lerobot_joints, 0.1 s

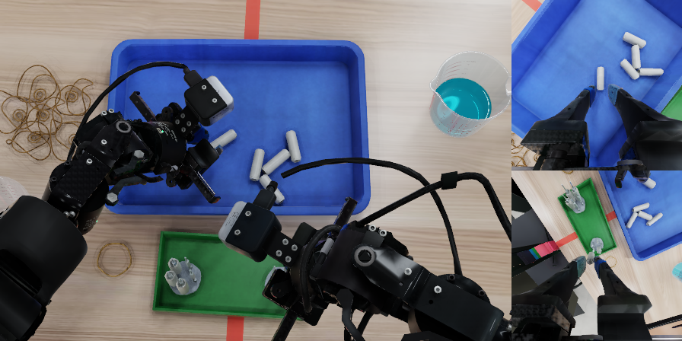R joints 31 45 -67 115 43 2 -67, 197 -61 132, 13 28 -95, 91 -42 0, 13. L joints -37 -10 45 36 -18 -27 24, 377 41 31, 36 -44 -82, -76 -65 1, 19. Camera 53 -39 900, 32 2 -95, 7 -100 0
{"right_j1.pos": 30.5, "right_j2.pos": 44.8, "right_j3.pos": -67.2, "right_j4.pos": 114.7, "right_j5.pos": 43.4, "right_j6.pos": 1.9, "right_j7.pos": -66.8, "right_grip.pos": 14, "left_j1.pos": -36.8, "left_j2.pos": -10.0, "left_j3.pos": 44.9, "left_j4.pos": 36.1, "left_j5.pos": -18.3, "left_j6.pos": -27.3, "left_j7.pos": 23.9, "left_grip.pos": 21}

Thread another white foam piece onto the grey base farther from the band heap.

{"right_j1.pos": 30.5, "right_j2.pos": 44.9, "right_j3.pos": -67.2, "right_j4.pos": 114.7, "right_j5.pos": 43.3, "right_j6.pos": 1.9, "right_j7.pos": -66.8, "right_grip.pos": 8, "left_j1.pos": -38.1, "left_j2.pos": -8.2, "left_j3.pos": 45.7, "left_j4.pos": 31.2, "left_j5.pos": -17.2, "left_j6.pos": -27.0, "left_j7.pos": 21.1, "left_grip.pos": 20}
